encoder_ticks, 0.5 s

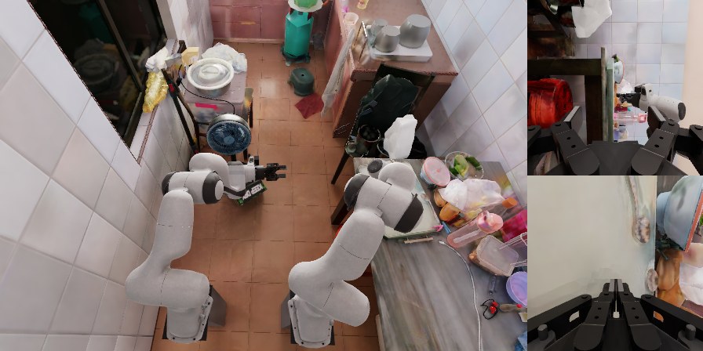R joints -27 38 -12 -107 -76 155 -17, 521 -721 63, 4 -68 -73, 7 -73 68, 1. L joints -4 64 -14 -88 -98 108 19, 624 -145 39, 9 -100 0, 0 0 100, 75. Camera -131 -38 1259, 51 0 -86, 3 -100 2
1740,2483,1908,834,1182,3806,1860,1,2007,2775,1891,1051,938,3275,2262,75

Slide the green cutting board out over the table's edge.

1739,2504,1908,841,1176,3826,1875,0,2007,2775,1891,1051,938,3275,2262,75
